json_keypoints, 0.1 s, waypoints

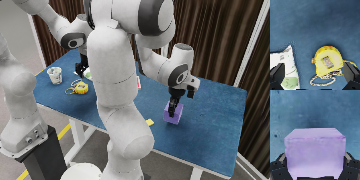R 371 -297 95, 0 -1 -100, -100 -9 1, 67. L 372 189 128, 7 13 -99, -96 29 -3, 85. Camera -407 -507 856, 68 36 -64, 48 -88 1
{"right": {"points": [371.5, -295.9, 214.9, 414.1, -292.7, 94.7, 327.7, -300.7, 95.2]}, "left": {"points": [363.6, 174.0, 247.1, 321.9, 204.6, 126.7, 422.4, 174.4, 130.1]}}

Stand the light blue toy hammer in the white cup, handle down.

{"right": {"points": [372.3, -330.7, 211.4, 395.3, -329.8, 91.4, 348.9, -334.5, 91.5]}, "left": {"points": [357.2, 132.6, 241.8, 318.6, 168.8, 122.0, 417.1, 132.4, 125.4]}}
